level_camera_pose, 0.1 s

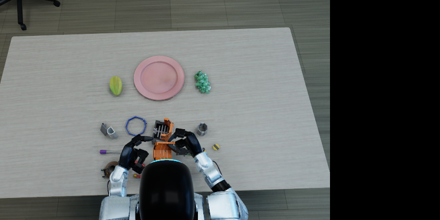R 0 909 242, -89 -44 -10, -5 -12 99, 5, tips -50 77 116, -46 88 124, -62 41 42. L -64 893 203, 96 -29 -1, -4 -14 99, 89, tips 13 33 133, 15 135 130, 45 43 58. Camera 1082, -1 92 38, 100 1 0
R500727311411456490495488599005t500500500i500500500m500500500 L484723301596471499496486599089t500500500i500500500m500500500

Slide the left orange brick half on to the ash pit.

R500727310411456489494487599000 L484723301596471500496486599094t500501500i500499500
